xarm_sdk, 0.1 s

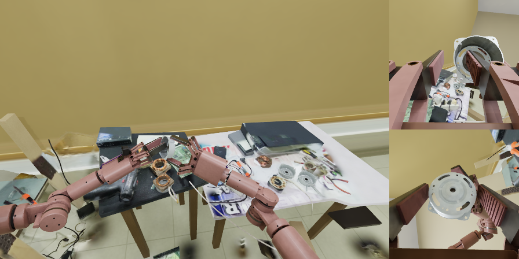R 485 80 272, 44 89 15, -27 29 -92, 72. L 505 112 269, 50 -84 21, -86 -45 26, 35. Base. Camera 55 -2 700, 77 0 -63, 0 -100 0
right.set_servo_cartesian([485.3, 79.9, 271.9, -80.4, 21.8, -22.7])
right.set_gripper_position(753)
left.set_servo_cartesian([505.1, 112.1, 269.3, 51.4, -70.4, 67.7])
left.set_gripper_position(361)
base.move(0.0, 0.0, 0.0)

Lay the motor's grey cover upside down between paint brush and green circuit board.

right.set_servo_cartesian([485.2, 80.0, 271.7, -80.4, 21.8, -22.7])
right.set_gripper_position(334)
left.set_servo_cartesian([506.8, 110.5, 269.5, 51.5, -70.4, 67.6])
left.set_gripper_position(348)
base.move(0.0, 0.2, 0.0)
